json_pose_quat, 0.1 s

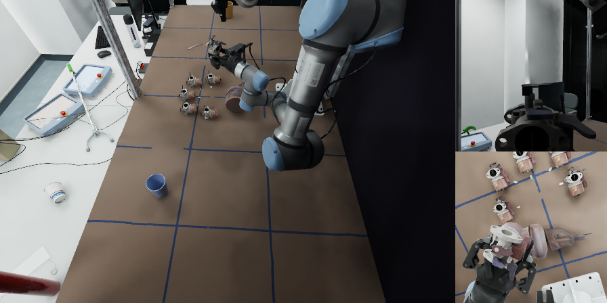R 436 12 485, -19 12 -98, -34 -94 -5, 7. L 479 55 348, 71 -71 0, -71 -71 0, 66. Camera 364 1093 1017, 3 -56 -83, -100 -4 -1
{"right": {"position": [0.436, 0.012, 0.485], "rotation": [0.042, -0.979, 0.169, 0.102], "gripper": 0.007}, "left": {"position": [0.479, 0.055, 0.348], "rotation": [0.273, 0.652, -0.270, 0.654], "gripper": 0.066}}

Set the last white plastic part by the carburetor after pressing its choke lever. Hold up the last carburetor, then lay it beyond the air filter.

{"right": {"position": [0.447, -0.044, 0.527], "rotation": [0.023, -0.995, 0.084, 0.047], "gripper": 0.000}, "left": {"gripper": 0.026}}
